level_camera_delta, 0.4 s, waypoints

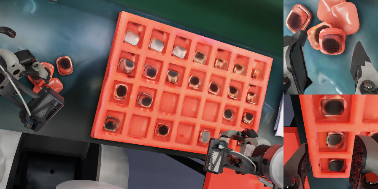R 485 601 -189, 0 100 0, 23 0 97, 39. L 49 647 -27, 60 78 -17, -62 32 -72, 40. Camera 709, 40 91 -9, 92 -40 0

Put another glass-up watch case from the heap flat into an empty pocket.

R500500500500500500499 L510538504501501502495
